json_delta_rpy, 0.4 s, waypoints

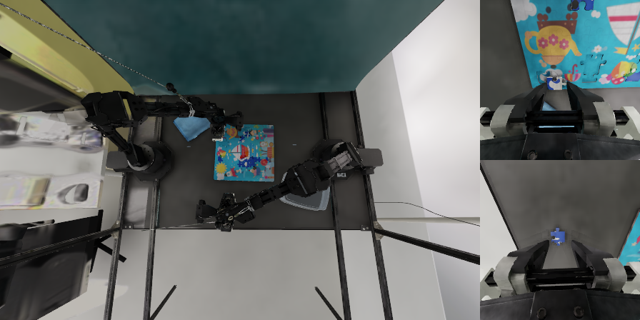R -236 56 33, 0 0 -100, 100 -5 0, 36. L 155 110 23, -1 2 -100, -100 5 1, 33. Camera -156 -10 807, 20 2 -98, 0 -100 -2

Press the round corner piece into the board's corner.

{"right": {"position": {"x": -2.3, "y": -1.2, "z": -4.4}, "rotation": {"roll": -0.1, "pitch": -0.3, "yaw": 0.1}, "grip": 0.58}, "left": {"position": {"x": 9.1, "y": -4.9, "z": 4.5}, "rotation": {"roll": -1.0, "pitch": -0.7, "yaw": 0.4}, "grip": 0.40}}
